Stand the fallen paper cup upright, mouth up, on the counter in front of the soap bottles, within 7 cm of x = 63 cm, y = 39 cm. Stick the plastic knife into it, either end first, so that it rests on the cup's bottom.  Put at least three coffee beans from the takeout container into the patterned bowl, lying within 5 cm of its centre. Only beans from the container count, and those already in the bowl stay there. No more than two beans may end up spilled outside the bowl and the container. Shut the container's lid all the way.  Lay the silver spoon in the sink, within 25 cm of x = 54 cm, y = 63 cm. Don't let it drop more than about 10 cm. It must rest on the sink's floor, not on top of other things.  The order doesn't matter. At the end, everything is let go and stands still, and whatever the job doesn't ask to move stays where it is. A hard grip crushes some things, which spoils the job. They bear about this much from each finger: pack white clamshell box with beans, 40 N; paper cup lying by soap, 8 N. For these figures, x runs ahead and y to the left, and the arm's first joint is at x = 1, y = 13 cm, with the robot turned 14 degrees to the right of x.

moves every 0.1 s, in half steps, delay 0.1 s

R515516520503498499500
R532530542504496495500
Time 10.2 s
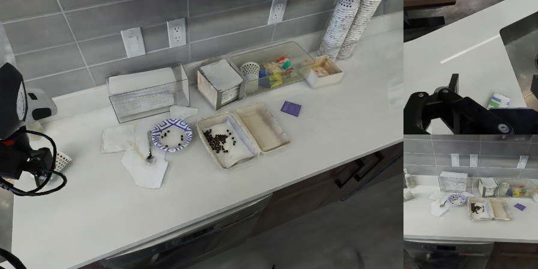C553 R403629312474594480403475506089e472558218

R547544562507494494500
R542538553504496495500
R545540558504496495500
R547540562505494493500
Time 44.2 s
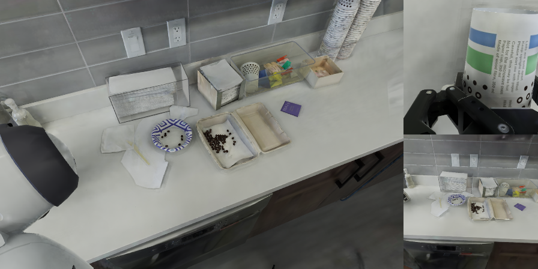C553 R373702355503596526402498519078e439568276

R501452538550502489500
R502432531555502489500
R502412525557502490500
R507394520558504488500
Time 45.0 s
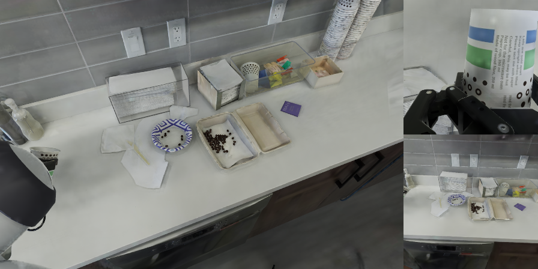C553 R371688362511577563402499518078e437565267

R518482503510502498500
R514482502508502497500
R509484499507502499500
R505488498
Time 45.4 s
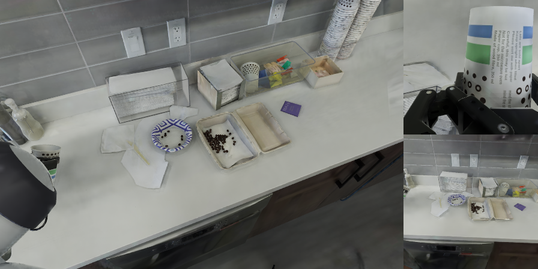C553 R373686363512575565402499519078e438565266

R503492499
hold
hold
hold
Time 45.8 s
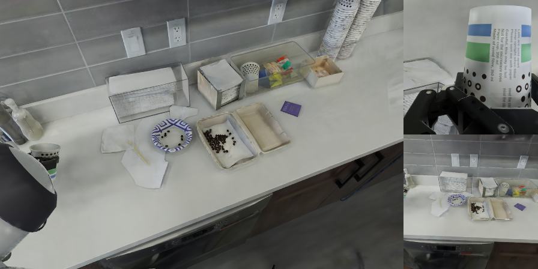C553 R374685362512574566402499520078e439564265

hold
hold
hold
hold
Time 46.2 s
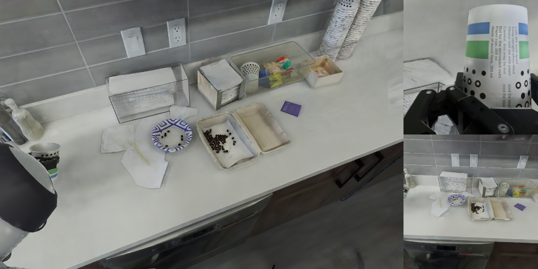C553 R374685362512574566402499520078e439564265

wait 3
R490496524515494496500
R480490546531490494500
R472486564544490493500
R463486576549490493500
R456488581551488492500
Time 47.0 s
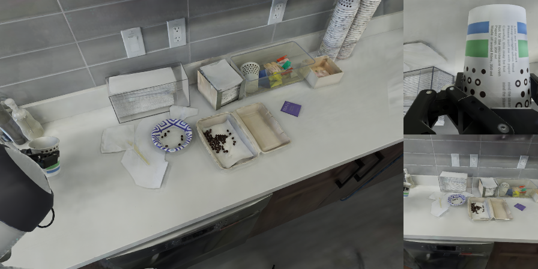C553 R373682368511563577401499515078e437565266

R451490583553488492500
R457510571545490496500
R462528558536492498500
R472550536520496498500
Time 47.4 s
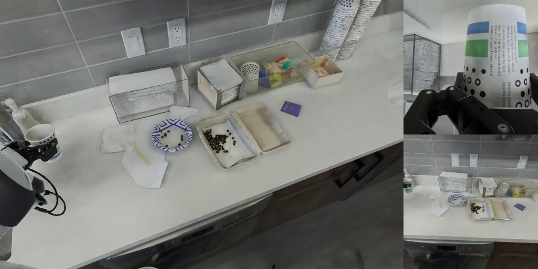C553 R369679378508541591400500509078e429570267

R479560517512498498500
R484548511
R486540496
R488530488
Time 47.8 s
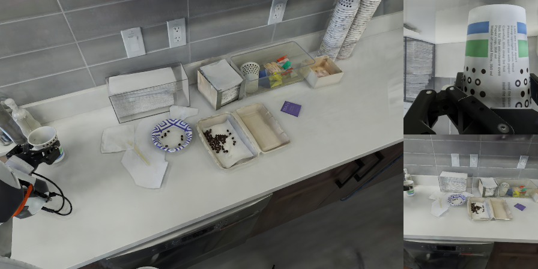C553 R367686380507535593400500508078e422575269

R488526482
R491520485
R496518485
R499518482
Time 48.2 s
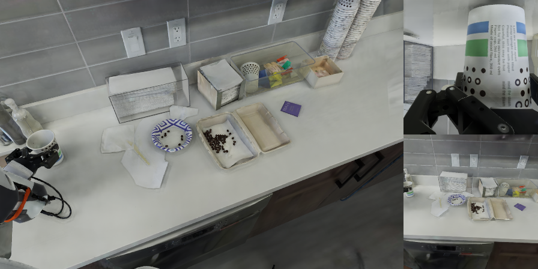C553 R365688378506534594400499507078e420577269

R500518480
R501518477e502500505
R502518479e503500508
R504518480
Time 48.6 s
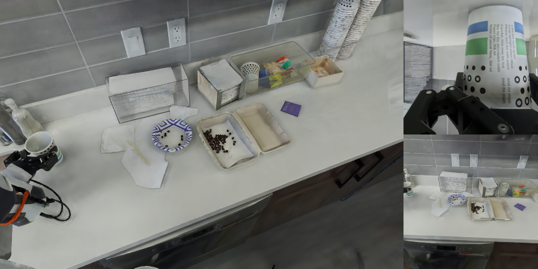C553 R365689376506533594400500507078e420577268

R505516483
R507512488
R506510492
R507508494
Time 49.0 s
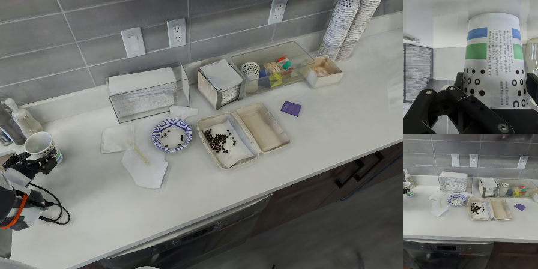C553 R364690374506533594400500507078e420577268

R507508494
R507508494496502500510
R507508494496502500510
R508508497496502498508
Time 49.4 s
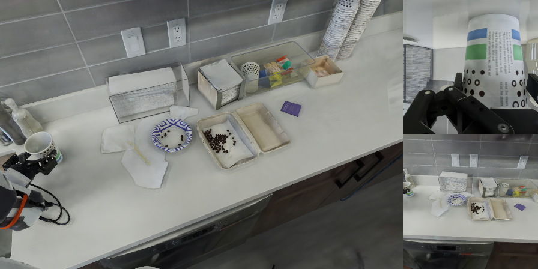C553 R364690373506533594400500507085e420577268

R506504496
R505502498
R503500497
hold
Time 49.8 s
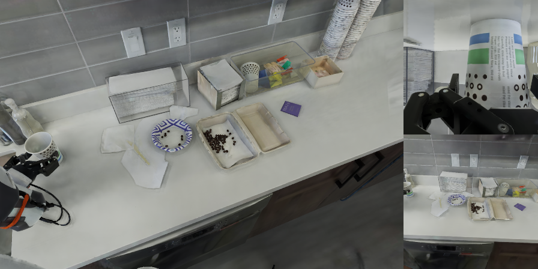C553 R365691373506534594400500507088e420577269

hold
hold
hold
hold
hold
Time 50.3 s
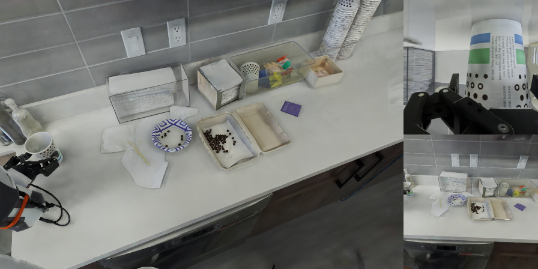C553 R365691373507534594400500507088e420577269

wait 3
R497494481
R495486465
R494474439
R493464421
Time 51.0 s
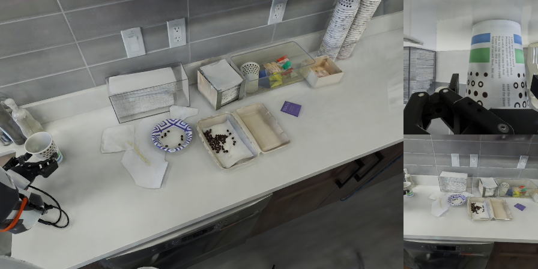C553 R365691371507535593400501508088e421576268

R493458410
R505454408499500502500
R515454409497500503500
R522460424
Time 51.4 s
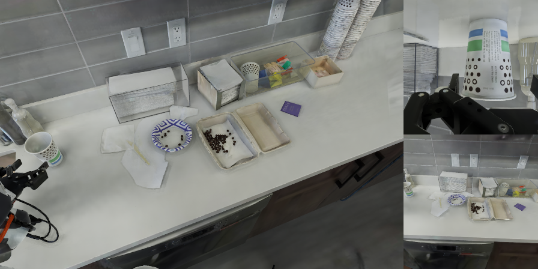C553 R363686358507535593400500508088e425571262

R547470457482506505500
R570480484468512508500
R587490509458514510500
R594494525455514513500
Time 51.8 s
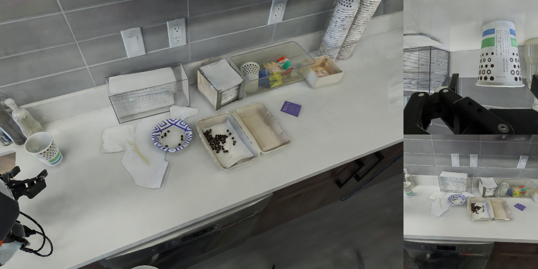C553 R370682350511543590401500512088e433565259

R577496524465510511500
R574498521465510511500
R574504516462512512500
R557506514467508510500
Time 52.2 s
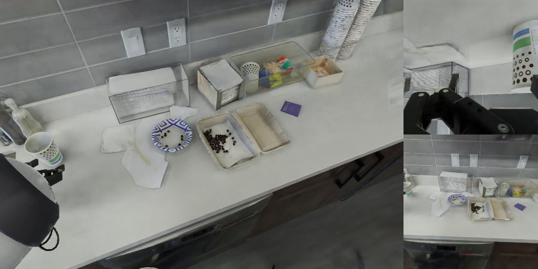C553 R383681354516560579402499520088e444560259

R564504519467510512500
R571504522464510513500
R559502519468510513500
R564500523468510513500
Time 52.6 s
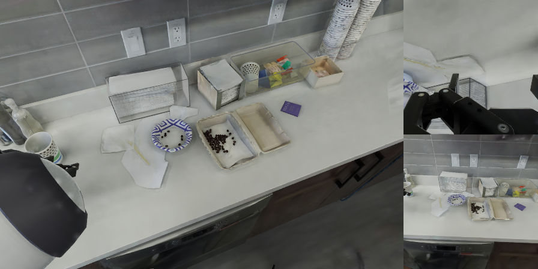C553 R394683357518573566404500527088e451559260

R570502524466512514500
R557502520471508512500
R557502524475496509494
R557502524475482507494
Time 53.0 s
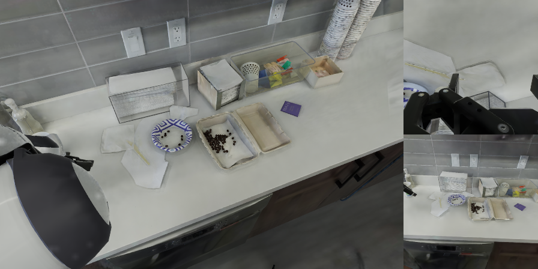C553 R405683359519584551405501533088e456558260

R559504525475468502494
R564504528478460501500
R564502528480456502494
R562502527480454500494
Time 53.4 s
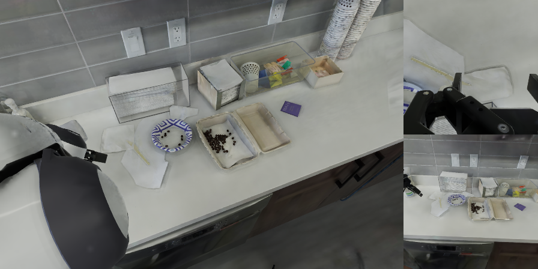C553 R414684362512591541402505518082e460557260

R562502527480454500488
R560502528480452500493
R561502531481452498495
R562500533483452499500
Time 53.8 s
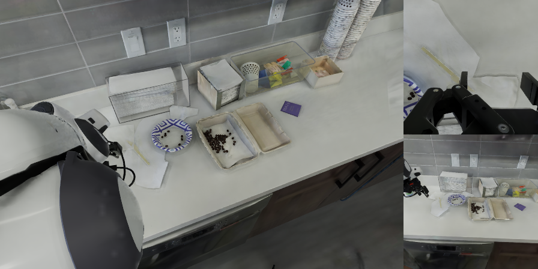C553 R424686364504595530400507493069e463557261

R565502537484454497494
R567504536483454495494
R568504540481454494488
R569504547480454491494
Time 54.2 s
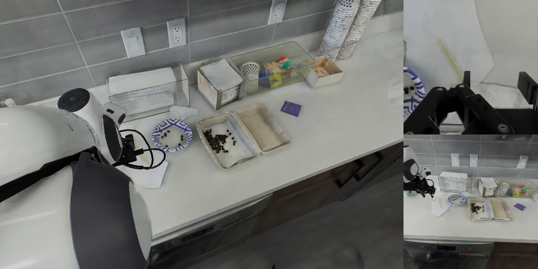C553 R433687365497598520406504467062e464557261

R550504545486468492495
R549506549488472493500
R544508545488474493500
R546510546488474493500
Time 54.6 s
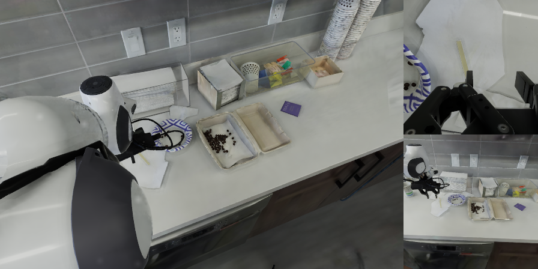C553 R440687367495599510414501449057e463558264

R538506543492484492500
R536506544494486493493
R533506540494488493493
R534504538494488493495
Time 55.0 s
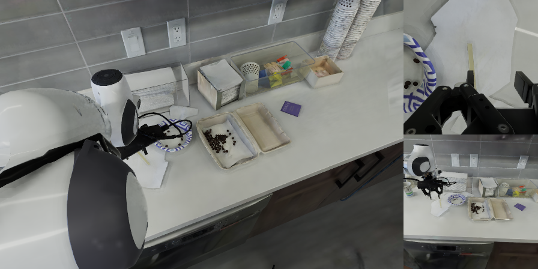C553 R444688368496600504421499439052e462559267

R534504538496490494500
R533504540496490494500
R534504538496492494500
R530504537496494494500
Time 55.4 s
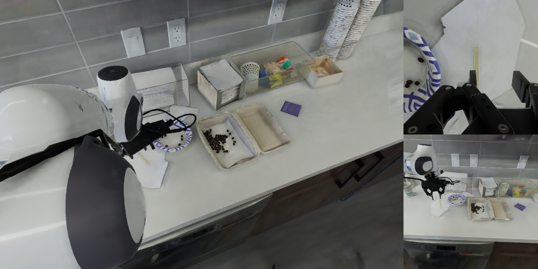C553 R447688369496600501426498433050e461559268

R524504536498498495500
R518502534
R516502533501502494500
R514502532501502494500
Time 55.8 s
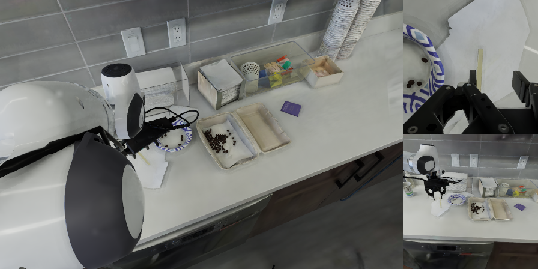C553 R448688370496600499428497431050e461560270

R515502530501504494500
R514502528501504494500
R511502520
R507502509
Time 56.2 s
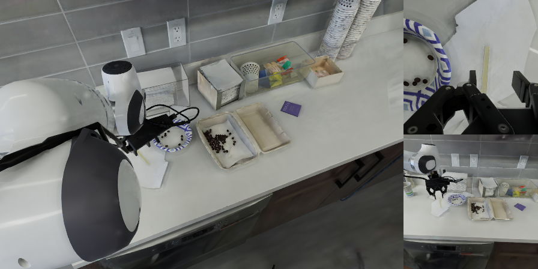C553 R450688373498600499428498431050e459561272

hold
hold
R500496496
R500496496
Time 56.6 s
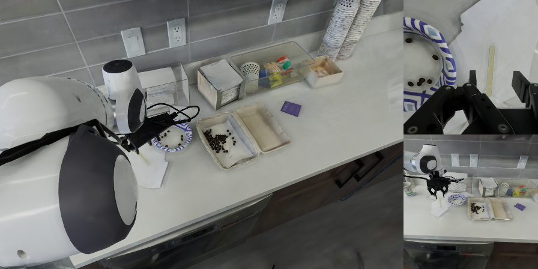C553 R450689374499600499427499432050e458561273

R500496496
R500496496
R500496496
R500496496
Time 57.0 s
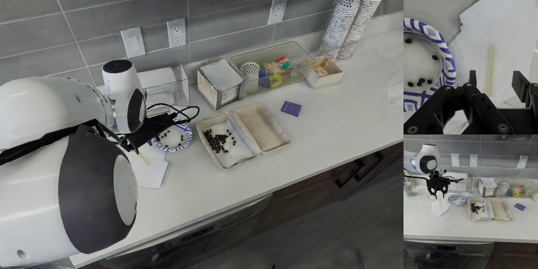C553 R450689374499600499427499432050e458561273

R500496496
R500496496
R500496496
R500498496
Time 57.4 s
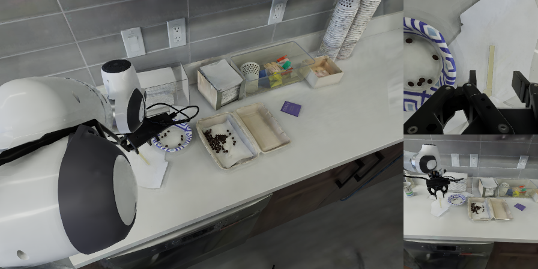C553 R450689374500600499427499432050e458561273

R500500496
R500500496
R502502496
hold
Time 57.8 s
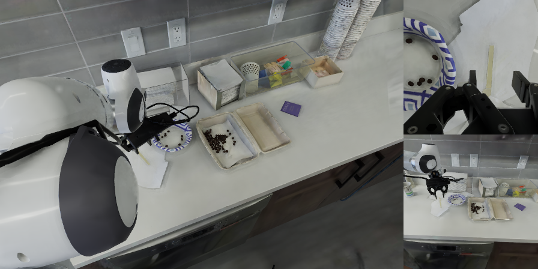C553 R450688374499600499427499432050e459561273

hold
hold
hold
hold
R501528494502498501486
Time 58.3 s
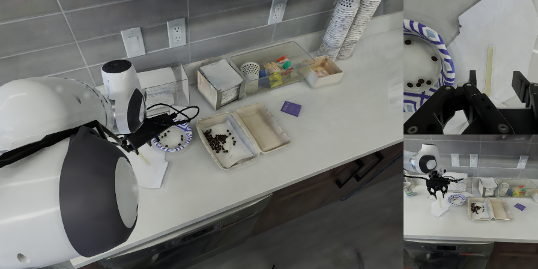C553 R450688374499600499427499432050e459561272

R502552486502496501486
R502560486502496501488
R498566490501496503491
R494566498501496503492
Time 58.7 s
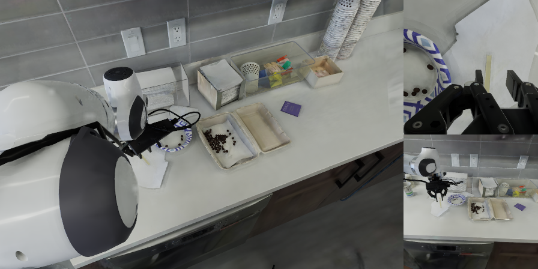C553 R451693370500600499427499432035e458561273

R493562506503496503493
R495558511
R496550514
R496544514
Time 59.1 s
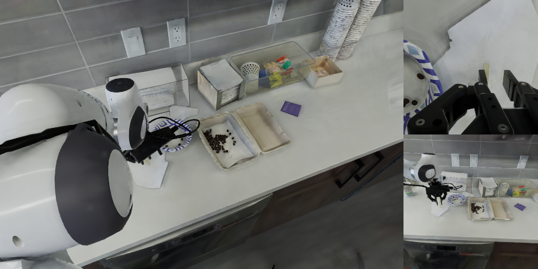C553 R451700369500600499428499431028e456563275

R496540515
R496534515
R497532516
R497530516
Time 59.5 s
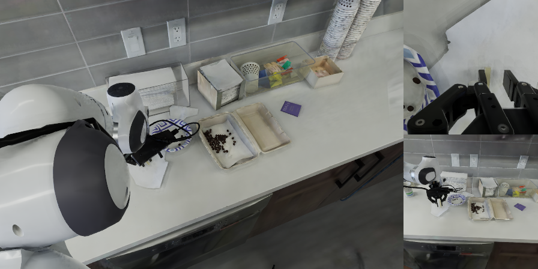C553 R451703369500600499428499431028e455564277

R497530516
R496530515
R496528515
R496524515
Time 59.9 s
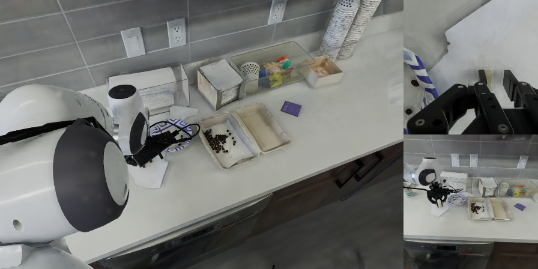C553 R451705369500600499428499431028e455564278

R496520514
R496518515
R496518515
R499516513
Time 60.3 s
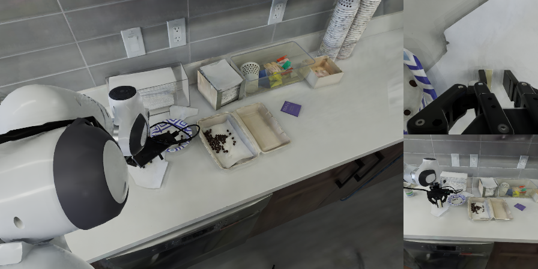C553 R451706369499600499428499430028e454565279

R500512511
R501508509
R499508506
R501508503
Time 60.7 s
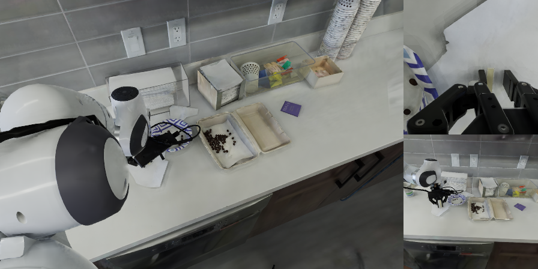C553 R450707370498600500428499430028e454566280

R500506500
R500506500
R500506500
R500506500
R500506500
R500506500
R500506500
R500506500
R500506500
R500504500498500499472
R500500500498500499472
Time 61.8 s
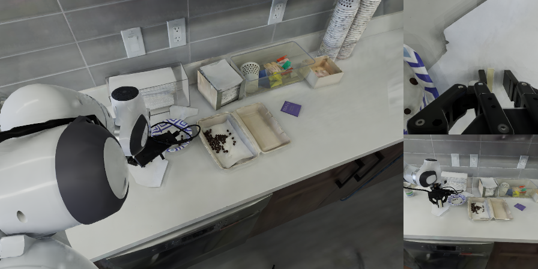C553 R450707371498600500428499430027e454566280

R501502498498500499475
R502504496498500499485
R501484494498500499491
R501464494498500499491
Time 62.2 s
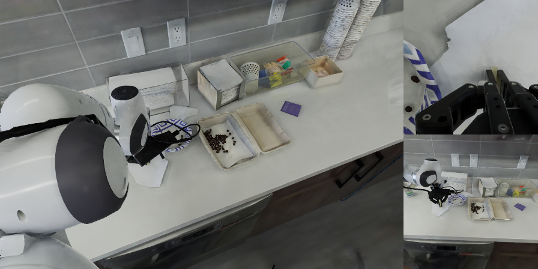C553 R450707371498600500428499430010e454566280

R483424495489500491491
R468384493481500483491
R451370492476510481491
R445370492477520483491
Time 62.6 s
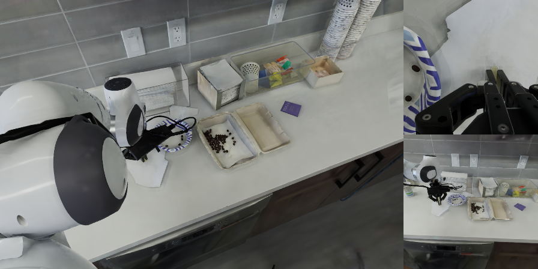C553 R447701372502600495429498429010e453565280

R455394489477534488491
R468420488478542491491
R474436489478550491491
R469446491476554494491
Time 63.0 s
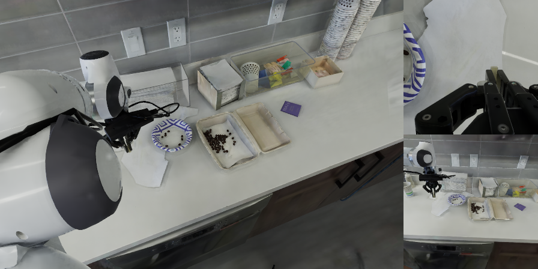C553 R437687372503599484420493440010e452565278

R459450493476554494491
R455450498476554494491
R454450500476554494490
R452448499476556496491
